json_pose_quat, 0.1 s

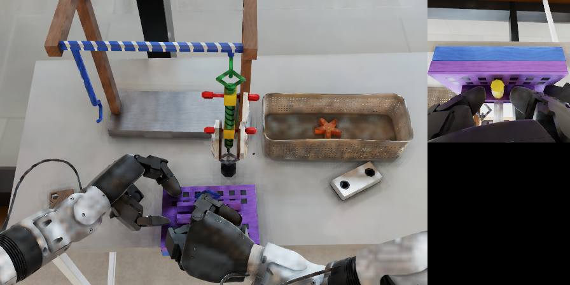R 278 39 53, 70 5 -71, -8 100 0, 27, tips -20 81 124, -18 116 116, -53 60 57. L 312 103 44, -16 -75 -64, 98 -21 1, 39, tips 4 58 128, 3 105 132, 42 40 58. Camera -3 -1 702, 55 5 -83, 6 -100 -2
{"right": {"position": [0.278, 0.039, 0.053], "rotation": [0.381, -0.038, 0.923, 0.014], "gripper": 0.027, "thumb": [-0.020, 0.081, 0.124], "index": [-0.018, 0.116, 0.116], "middle": [-0.053, 0.060, 0.057]}, "left": {"position": [0.312, 0.103, 0.044], "rotation": [0.270, 0.704, 0.568, -0.329], "gripper": 0.039, "thumb": [0.004, 0.058, 0.128], "index": [0.003, 0.105, 0.132], "middle": [0.042, 0.040, 0.058]}}

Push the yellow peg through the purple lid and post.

{"right": {"position": [0.264, 0.035, 0.069], "rotation": [0.382, -0.042, 0.923, 0.015], "gripper": 0.034, "thumb": [-0.020, 0.082, 0.124], "index": [-0.018, 0.115, 0.115], "middle": [-0.053, 0.060, 0.056]}, "left": {"position": [0.311, 0.107, 0.058], "rotation": [0.260, 0.714, 0.567, -0.320], "gripper": 0.045, "thumb": [0.003, 0.059, 0.128]}}
